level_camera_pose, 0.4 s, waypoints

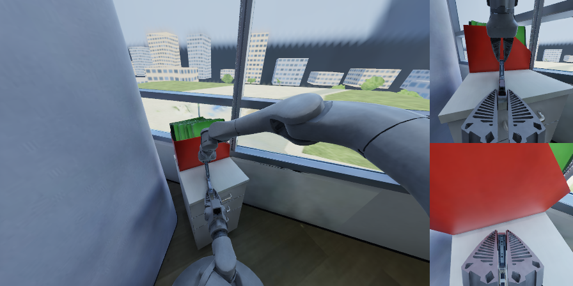R -56 553 634, -9 84 53, 98 0 18, 22. L -20 624 447, -18 20 96, 98 0 18, 26. Base. Camera 637, 0 54 84, 100 -1 0
R486638409491584553598500518022 L495656362482520596598500518026 B500500500

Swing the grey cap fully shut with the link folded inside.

R488630398491586551598499518017 L495656362482520596598500518015
